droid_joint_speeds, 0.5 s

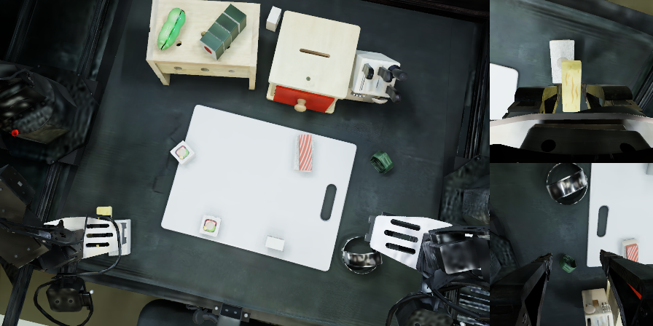R joints 22 -17 29 -1 78 -64, -93 -224 184, 1 0 -100, 5 100 0, 52. L joints -47 -2 38 0 55 28, -197 276 65, 1 2 -100, -25 97 2, 25. Camera -106 13 721, 13 3 -99, 21 -98 0

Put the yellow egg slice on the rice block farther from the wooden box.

[0.00, 0.00, 0.00, 0.00, 0.00, 0.00, 0.18, 0.00, 0.22, -0.04, 0.00, -0.18, 0.00, 0.78]
